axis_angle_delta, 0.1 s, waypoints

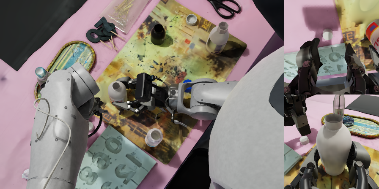R 386 -1 54, 87 48 -11, 49 -87 0, 54. L 401 100 65, 1 -2 -100, -25 -97 2, 45. Camera 146 215 988, 18 -26 -95, -82 -57 0

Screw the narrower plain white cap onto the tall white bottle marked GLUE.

right position: 0.0 0.0 0.0; rotation: 0.03 0.95 -0.32 0.7; gripper: 1.4
left position: 0.2 0.9 -1.1; rotation: 0.93 0.25 0.26 1.1; gripper: 4.5
